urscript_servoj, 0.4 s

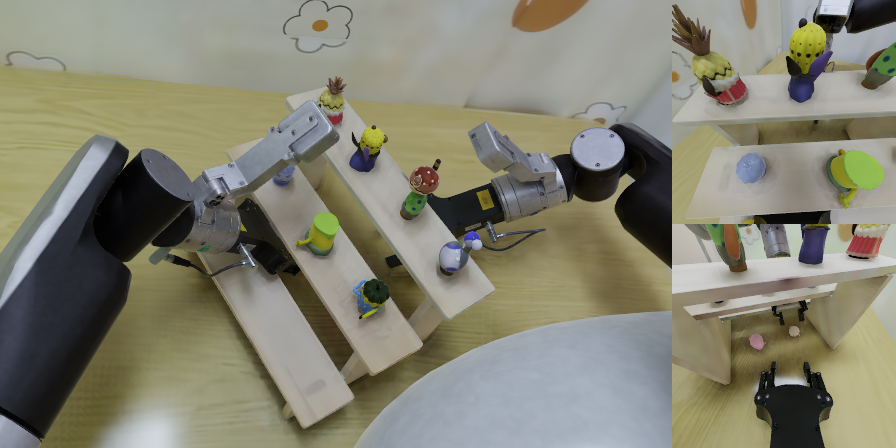R joints 35 36 -49 -61 23 -11 70, 413 -85 34, -8 87 -48, 100 9 1, 51. L joints -12 29 29 -99 2 39 -49, 407 51 40, 29 -65 -70, -91 -42 0, 46. Camera 4 202 701, 52 -26 -81, -15 -96 22
servoj([0.6168, 0.6326, -0.8487, -1.0726, 0.3996, -0.1912, 1.2283]) # right
rq_move(66) # right
servoj([-0.2151, 0.4989, 0.5024, -1.7259, 0.0313, 0.6802, -0.8597]) # left
rq_move(86) # left

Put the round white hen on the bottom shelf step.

rq_move(67) # right
servoj([-0.2530, 0.4253, 0.5477, -1.6190, 0.0593, 0.6400, -0.8252]) # left
